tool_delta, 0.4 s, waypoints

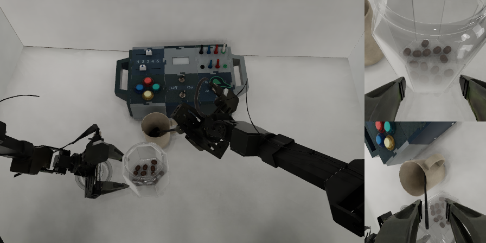R 2 717 351, -45 81 38, 72 58 -39, 27. L -153 813 280, 80 59 4, 7 -3 -100, 66. Camera 869, 0 88 47, 100 0 0

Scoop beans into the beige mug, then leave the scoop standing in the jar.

R502494504502502512473 L500500500500500500501
